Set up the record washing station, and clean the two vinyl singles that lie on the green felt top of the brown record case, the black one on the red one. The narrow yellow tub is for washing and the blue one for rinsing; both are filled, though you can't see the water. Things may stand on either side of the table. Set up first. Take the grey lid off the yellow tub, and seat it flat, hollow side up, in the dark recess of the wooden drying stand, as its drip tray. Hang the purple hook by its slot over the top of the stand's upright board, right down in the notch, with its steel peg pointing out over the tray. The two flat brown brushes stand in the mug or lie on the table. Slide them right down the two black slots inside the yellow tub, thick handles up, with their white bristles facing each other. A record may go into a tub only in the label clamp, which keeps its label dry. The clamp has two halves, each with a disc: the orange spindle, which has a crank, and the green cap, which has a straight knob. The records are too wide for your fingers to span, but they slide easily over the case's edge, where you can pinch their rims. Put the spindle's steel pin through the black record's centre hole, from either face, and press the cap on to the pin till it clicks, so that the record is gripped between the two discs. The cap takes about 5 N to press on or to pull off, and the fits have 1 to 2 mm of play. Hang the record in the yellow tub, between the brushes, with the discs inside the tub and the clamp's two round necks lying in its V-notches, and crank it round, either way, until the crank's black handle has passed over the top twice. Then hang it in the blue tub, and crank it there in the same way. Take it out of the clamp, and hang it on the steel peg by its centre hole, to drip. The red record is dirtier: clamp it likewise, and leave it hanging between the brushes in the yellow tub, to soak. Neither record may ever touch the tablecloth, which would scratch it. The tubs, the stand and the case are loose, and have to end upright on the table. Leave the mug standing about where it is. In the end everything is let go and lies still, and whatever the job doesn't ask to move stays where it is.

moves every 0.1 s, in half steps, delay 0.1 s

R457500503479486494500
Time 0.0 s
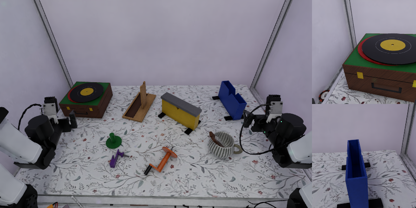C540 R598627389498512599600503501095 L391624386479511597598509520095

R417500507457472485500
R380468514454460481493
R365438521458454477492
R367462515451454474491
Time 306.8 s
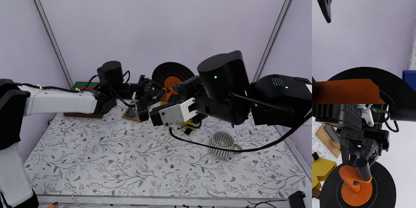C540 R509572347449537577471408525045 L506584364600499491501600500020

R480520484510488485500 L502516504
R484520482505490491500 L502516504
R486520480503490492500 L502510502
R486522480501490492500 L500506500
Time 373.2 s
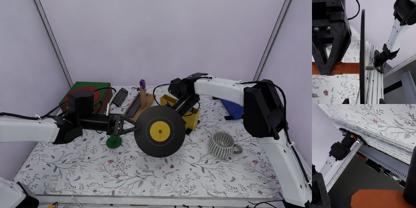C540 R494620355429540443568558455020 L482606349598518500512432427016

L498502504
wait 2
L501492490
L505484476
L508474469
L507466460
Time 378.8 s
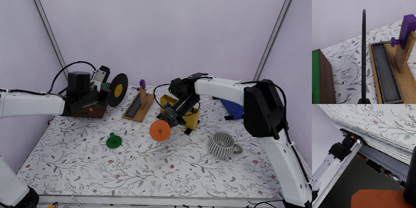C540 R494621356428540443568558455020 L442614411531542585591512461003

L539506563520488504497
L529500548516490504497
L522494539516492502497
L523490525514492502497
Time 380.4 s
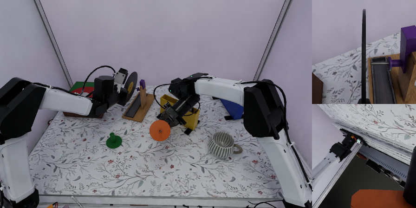C540 R494621356428540443568558455020 L455620422523535591593520468003

hold
hold
hold
L506496499500498498497
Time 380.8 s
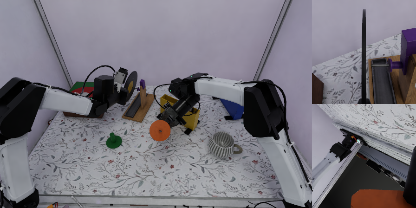C540 R494621356428540443568558455020 L455620422523534591593520469003

L510494499498496496497
L508494499
L504498498
L500508498
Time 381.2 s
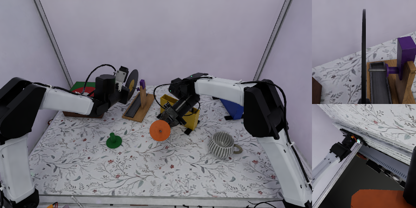C540 R494621356428540443568558455020 L457618422523532592594518470003

L500512496
L503512494
L507514495
L507516495
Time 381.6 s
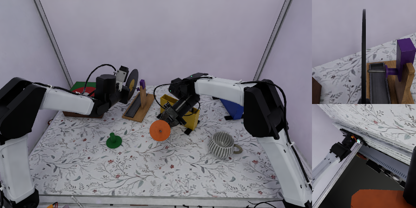C540 R494621356428540443568558455020 L457617422523532592594518471003

L504518496
L502520498
L502520498
L502518498
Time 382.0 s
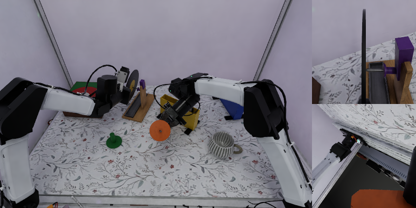C540 R494621356428540443568558455020 L458619421522533592594518471003

L502516496
L502512496
L502512496
L502512496
L502512496
L502512496
L502510496
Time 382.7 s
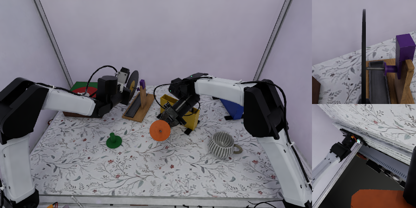C540 R494621356428540443568558455020 L457619422522533592594518471003

L502510496
L502510496
L502508496
L500508496
L500506496
L500506496
L500506496
L500506496
L500506496
L500506496
L500506496
L500506496
L500506496
L500506498
hold
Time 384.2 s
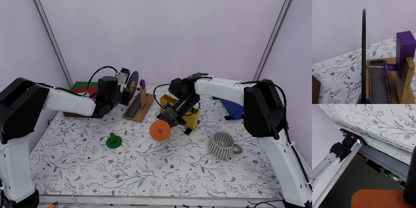C540 R494621356428540443568558455020 L457620421521534592594518472003

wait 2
L494500501
L487498505500498500497
L487496507
L489494509500502500497
L489494509
L489492509
L491492509
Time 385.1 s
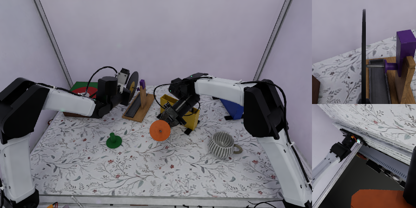C540 R494621356428540443568558455020 L457620421522534592594518471003

L491492509
L495494506
L502494504
L504494502
L506494503
L506496503
L508496503
L508496503
L508498503
L510498503
L510500503
L511500505
L511500505
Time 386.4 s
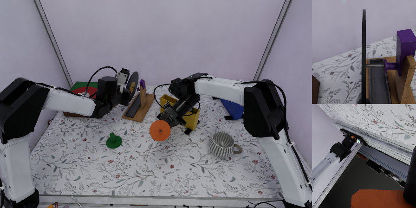C540 R494621356428540443568558455020 L457621422522534591594518471003

L511498505
L511494505
L512490503
L514490504
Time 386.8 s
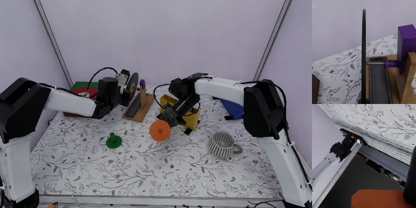C540 R494621356428540443568558455020 L457622422521535591594518471003

L511490505
L511490505
L510488503
L510488501
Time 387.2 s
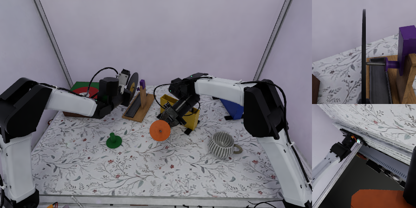C540 R494621356428540443568558455020 L457622422520534592594519472003

L508492499
L506492499
L504494500
L502494500
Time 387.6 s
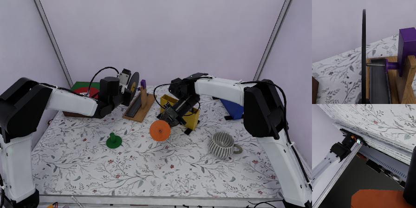C540 R494621356428540443568558455020 L458621422521534592594519472003

L502494500
L502494500
L502494500
L502496500
L502494500
L502496500
L502496500
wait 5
L494498501
L487498505
L485498504
L483498506
L483496504
L482492502
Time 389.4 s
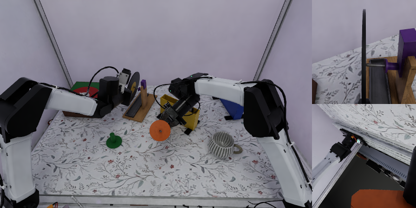C540 R494621356428540443568558455020 L458621422522534591594518470003

L482490502
L480488500
L480488500
L480488500
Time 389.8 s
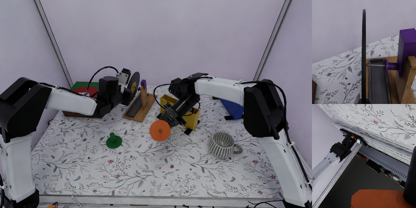C540 R494621356428540443568558455020 L458621423523534591594518470003

L480488500
L480488500
L482488500
L482490498
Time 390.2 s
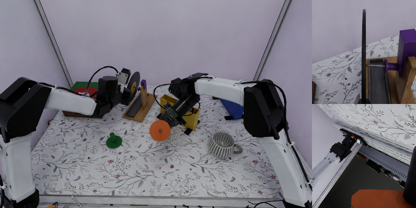C540 R494621356428540443568558455020 L458621423524534591593517469003

L482494500500494502498
L480504500500492504497
L484508500500492504498
L486506500500494504498
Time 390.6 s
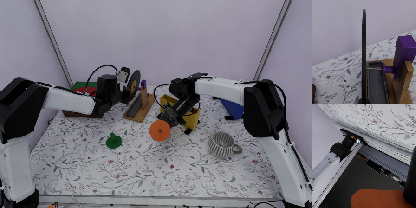C540 R494621356428540443568558455020 L459619422526534591593516468003

L488506499500494504498
L490506499500494502498
L492506501
L496506502
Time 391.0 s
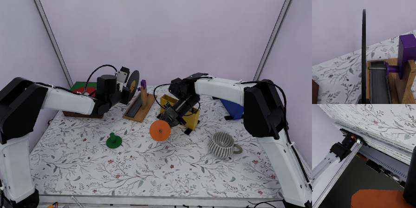C540 R494620356428540443568558455020 L457619422523534591594518469003

L500506502
L500506500
L502506500
L502506500
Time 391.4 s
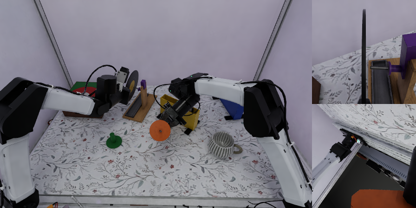C540 R494620356428540443568558455020 L457619422522534591594518470003

L502504500
L502504500
L502504500
L502504500
L500504500
L500504500
L506504501500502502497
L512502499
L512500499500504502498
L510500501
L510500503
L510500503
L510500503
L510500503
L510500503
L510500503
L508500503
L508500503
L508500503
L506500503
L504502502
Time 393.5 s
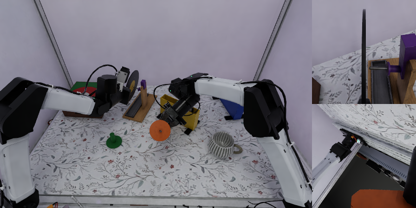C540 R494620356428540443568558455020 L458619422523534591594519470003

L500506502
L498504502
hold
hold
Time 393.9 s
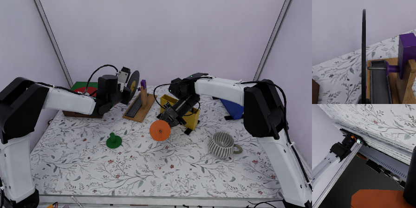C540 R494620356428540443568558455020 L458619422523534591593519470003

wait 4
L500498500502502500497
L502500498
L504500498
L506500499
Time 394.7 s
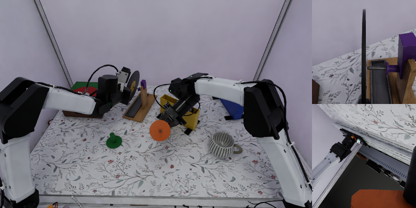C540 R494620356428540443568558455020 L458619422523534591593519469003

L508500497500502500497
L508500497
L508500497
L508500497
L508502497
L508502497
L506502499
L504502498
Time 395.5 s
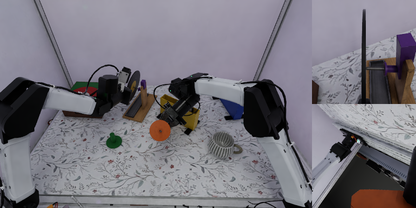C540 R494620356428540443568558455020 L459619422523534591593520469003

L504502498
L504502498
L504502498
hold
hold
hold
L502500498
hold
L502500496
L502498496
L502498496
L502498496
L502498496
L502496496
L502498496
L502496496
L502496496
L502496496
L502498496
L502498496
L502498496
L502498496
L502498496
L500498496
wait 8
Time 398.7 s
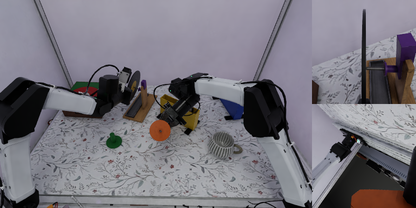C540 R494620356428540443568558455020 L459619422523534591593520469003

hold
hold
L494500501
L489500505
L489498505
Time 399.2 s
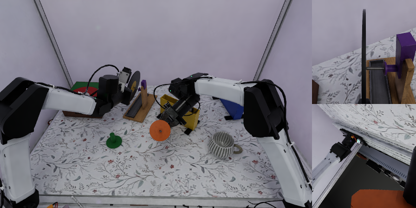C540 R494620356428540443568558455020 L459619421523535591593520469003

L487498507
L491498505500498500498
L494498503
L492498503
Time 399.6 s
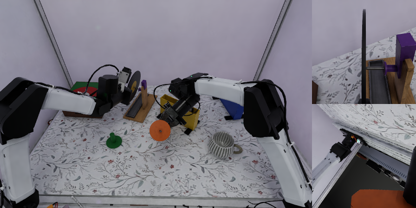C540 R494620356428540443568558455020 L459619421524535591593519468003

L492498503
L492498503
L494498503
L492498503
L494498503
L494500503
L494500503
L494500503
L494500503
L494500503
L494500503
L494498503
L500500502502496502498
L504502498502494502498
L504502498502494502498
L504502500
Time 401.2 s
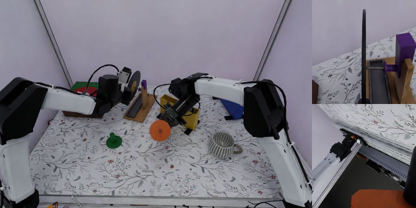C540 R494620356428540443568558455020 L459619421523535591593520469003

L502502502
L502504502
L504504504
L504504504
L504506504
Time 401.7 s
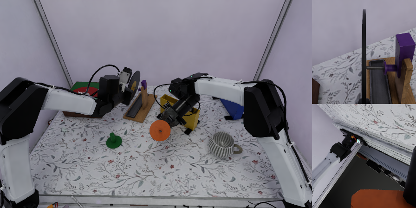C540 R494620356428540443568558455020 L459619421522534591593521470003

L504506504
L503506506
L503506506
L503506506
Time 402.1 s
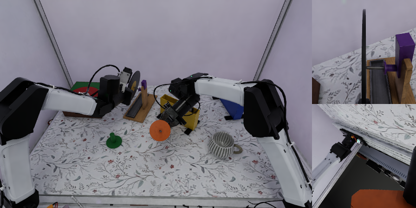C540 R494620356428540443568558455020 L459619421521534591593521470003

L503508506
L503508506
L503508506
L503506506
L506500505
L506496505
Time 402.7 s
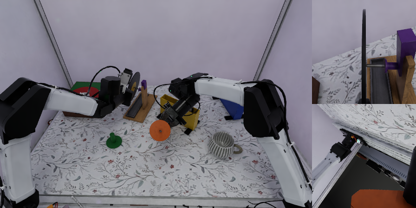C540 R494620356428540443568558455020 L459620421520535591593521471003

L506494503
L506496503
L504496502
L504498500
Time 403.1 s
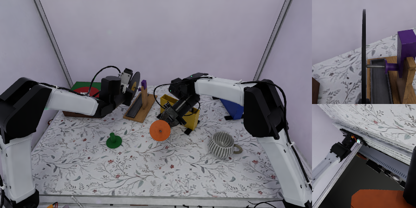C540 R494620356428540443568558455020 L460620422520535592593521471003

L504498500
hold
L494498503
L492498503
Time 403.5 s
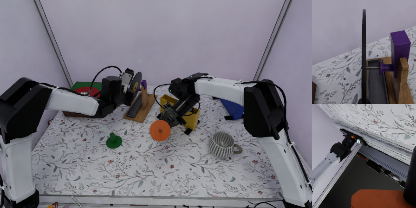C540 R494620356428540443568558455020 L461620421522535591593521469003

L494498503
L494498503
L494498503
L494500501
L496500502
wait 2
L504500498
L508502497
L513504495
L513504495
L517504494
L521502494500498498498
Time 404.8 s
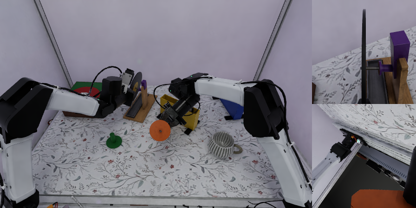C540 R494620356428540443568558455020 L462621421522534591593521469003

L521502494
L519502494
L511502495
L506500497
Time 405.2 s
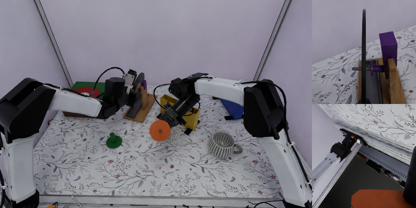C540 R494620356428540443568558455020 L465621420523534591593520469003

hold
hold
hold
hold
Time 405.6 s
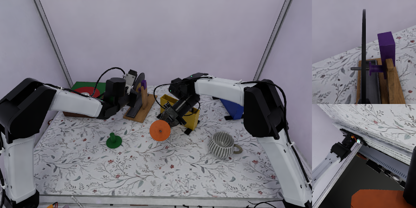C540 R494620356428540443568558455020 L465621420523534591593520469003

hold
hold
hold
hold
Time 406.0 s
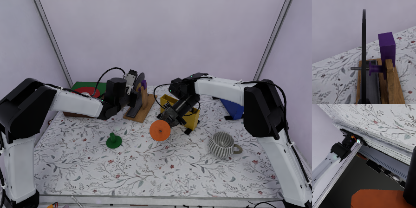C540 R494620356428540443568558455020 L465621420522534592593520470003

hold
hold
L500502500500498500527
L500502500500500500527
L500502500500500500523
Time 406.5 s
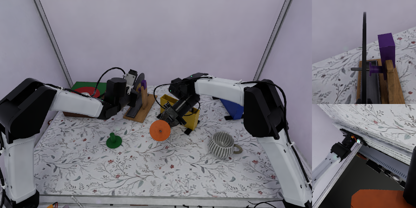C540 R494620356428540443568558455020 L465620420522533592594520471017

L498510498
L496516496
L496516496496500504500
L496516496
L496514496
L496514498
L493506477
L487498456
L483488438495500506500
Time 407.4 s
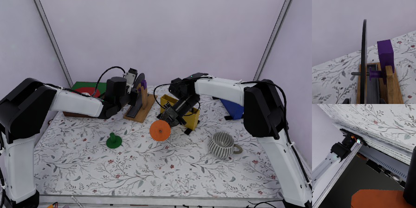C540 R494620356428540443568558455020 L466620420522532592594520471029

L482468426499502506500
L460446429509506513505
L437446432513508524505
L399476432515512546511
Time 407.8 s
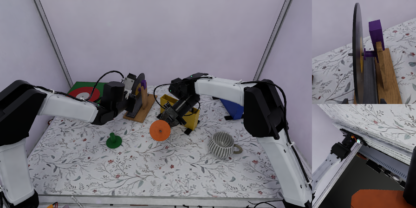C540 R494620356428540443568558455020 L462620408522536591592524468033

L381494434517518560508
L360506436520522573513
L358504438521526577509
L367498449525530579514
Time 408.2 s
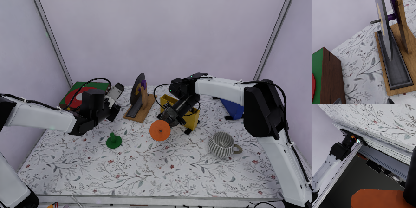C540 R494620356428540443568558455020 L444623399516539591581548465046

L374496461525532581509
L381498480525534581510
L386504493525534583505
L399506507523534581507
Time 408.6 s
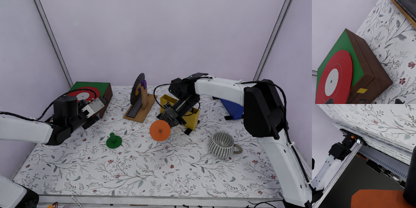C540 R494620356428540443568558455020 L421626394510539592555575462060

L406508515521534579500
L419510523518532572505
L427520524512530568500
L441518519510526557500
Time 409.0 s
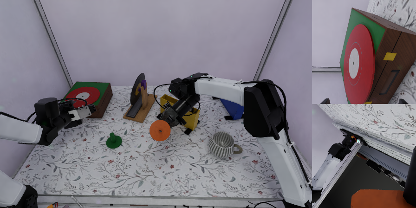C540 R494620356428540443568558455020 L403629397505536593523590463066

L451506521511522548500
L476490517512518534500
L492478515514516522500
L504470515513514512500
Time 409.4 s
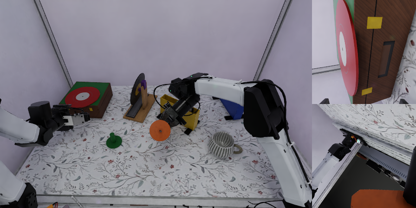C540 R494620356428540443568558455020 L395635398504539592503592461067

L507470513511510507500
L503474512509508505500
L501476510509506505500
L501478510508506503500
